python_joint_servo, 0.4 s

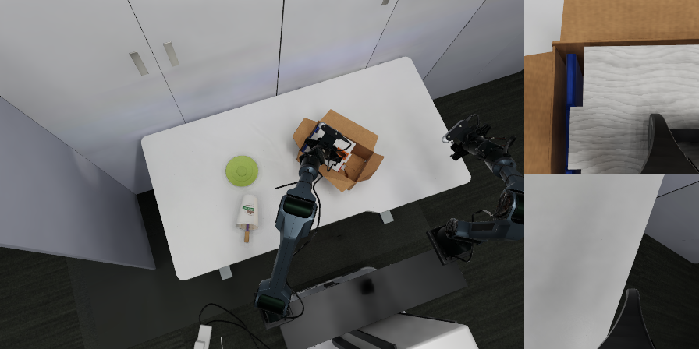R joints -33 83 -35 13 12 -73, 287 -472 244, 49 -27 -83, 38 -79 48, 54. L joints -37 139 -94 -44 16 57, 439 -71 127, 35 -52 -78, -80 -60 4, 28. Camera 48 321 1455, 26 -9 -96, -32 -95 0
right.servo_j([-0.570, 1.449, -0.618, 0.224, 0.206, -1.282])
right.gripper.move(0.054)
left.servo_j([-0.638, 2.418, -1.642, -0.767, 0.274, 0.987])
left.gripper.move(0.028)

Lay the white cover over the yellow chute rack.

left.servo_j([-0.637, 2.423, -1.645, -0.754, 0.278, 0.975])
left.gripper.move(0.000)
